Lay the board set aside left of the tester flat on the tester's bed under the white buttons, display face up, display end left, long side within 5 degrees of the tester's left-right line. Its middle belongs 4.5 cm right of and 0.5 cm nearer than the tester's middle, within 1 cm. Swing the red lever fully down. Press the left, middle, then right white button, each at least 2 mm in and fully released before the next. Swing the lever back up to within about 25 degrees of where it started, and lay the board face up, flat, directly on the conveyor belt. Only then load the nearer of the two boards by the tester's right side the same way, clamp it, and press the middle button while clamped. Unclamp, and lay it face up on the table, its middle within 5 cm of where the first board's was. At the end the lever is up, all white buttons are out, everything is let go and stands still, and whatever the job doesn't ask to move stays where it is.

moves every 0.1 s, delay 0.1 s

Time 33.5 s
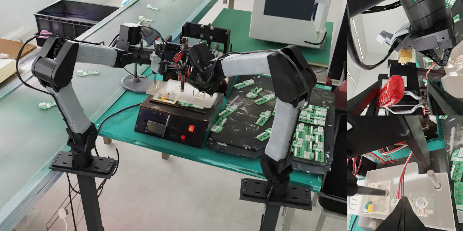C535 R527677554494564577584544470000 L509654553598517509486596475058

R512498494497502498500 L499547495485499510500
R507503495497501498500 L499546495485499510500
R503505496497500498500 L499546495485499510500
R502508497496500497500 L499546495485499510500
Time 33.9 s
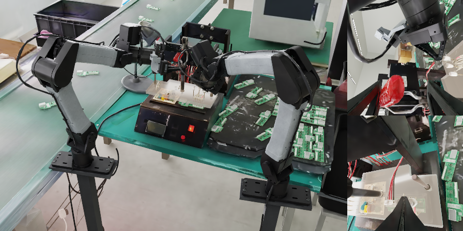C535 R529678553496566575585542468000 L509654553598517509486596475058

R502512498496500497500 L499547495485499510500
R501513499496500497500 L499547494485499510500
R501515499495500496500 L500547494485499510500
R501519499494500495500 L500546495485499510500
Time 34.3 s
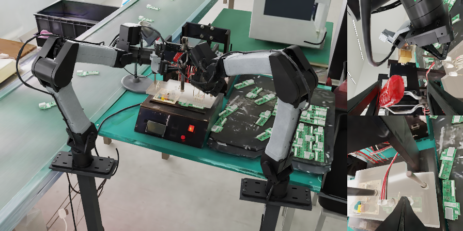C535 R529681552498568573586538466000 L509654553598517509486596475058

R501517499495500496500 L499546495485499510500
R501517498495500496500 L499546495485499510500
R501517497495500496500 L499547495485499510500
R501517497495500496500 L499547495485499510500
